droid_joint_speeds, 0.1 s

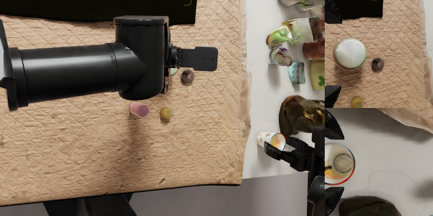R joints 45 -23 -39 -111 13 49 56, 103 -557 61, 21 3 -98, 17 -98 1, 85. L joints -65 23 -93 -101 47 52 -15, 353 -95 130, 1 -48 -88, -100 0 -1, 105. Camera 301 205 870, -9 -37 -92, 4 -93 37

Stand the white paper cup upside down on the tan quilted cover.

[0.00, 0.01, 0.00, 0.01, 0.00, -0.02, 0.00, 0.19, 0.01, 0.00, -0.02, 0.02, -0.01, -0.01, -0.01, 0.00]
